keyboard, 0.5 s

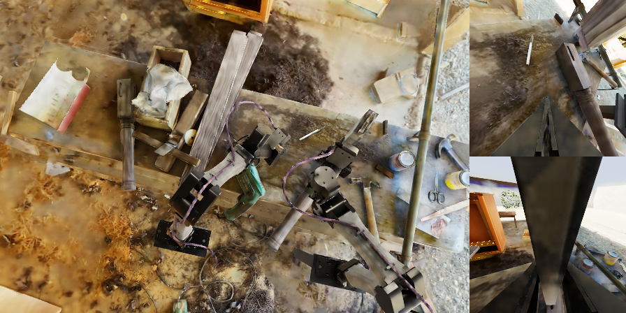R 342 810 229, 60 8 80, 80 -10 -59, 27. L 185 1027 261, 78 61 11, 46 -44 -77, 0. Camera 1138, 0 97 23, 100 0 0

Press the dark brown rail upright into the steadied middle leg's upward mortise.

R> s1 x27 L> d29 f9 s32 i16 e9 j1
